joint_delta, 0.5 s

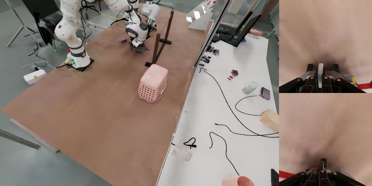R joints 21 27 18 -124 30 146 70, 386 -120 55, -25 33 -91, -85 -53 5, 0. L joints -22 30 -29 -126 -50 162 -72, 360 40 61, -15 -51 -85, 96 -27 0, 8. Camera 861 -1149 871, -22 54 -81, 89 44 6

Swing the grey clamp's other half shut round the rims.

R507509496515492495510500 L501500500499500500500492
